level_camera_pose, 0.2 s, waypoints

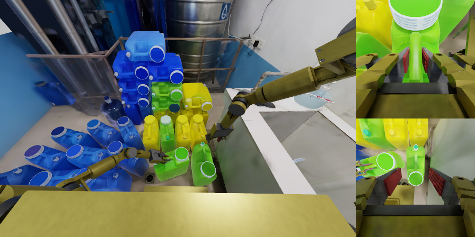R 244 653 384, 1 99 16, 100 -2 5, 58. L -66 929 371, 58 79 21, 31 3 -95, 22. Base. Camera 1317, 1 75 66, 100 -2 0
R561663346501599516600498505058 L483732343558579521531503405022 B500500500

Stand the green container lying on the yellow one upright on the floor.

L483733343558579521531503405000
